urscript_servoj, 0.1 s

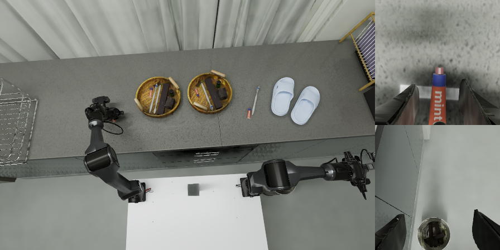R joints -90 83 -67 6 40 -5, 22 -677 149, 7 -67 -74, -99 -10 1, 60. L joints 18 104 -74 -7 46 13, 394 409 14, 35 4 -94, 10 -99 0, 35. Camera -43 -8 1017, 33 2 -94, -5 -100 -3
servoj([-1.5738, 1.4418, -1.1759, 0.1056, 0.6923, -0.0882]) # right
rq_move(102) # right
servoj([0.3214, 1.8112, -1.2935, -0.1204, 0.7987, 0.2190]) # left
rq_move(166) # left

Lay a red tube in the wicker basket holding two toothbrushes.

rq_move(103) # right
servoj([0.3203, 1.8088, -1.2781, -0.1204, 0.7790, 0.2199]) # left
rq_move(162) # left
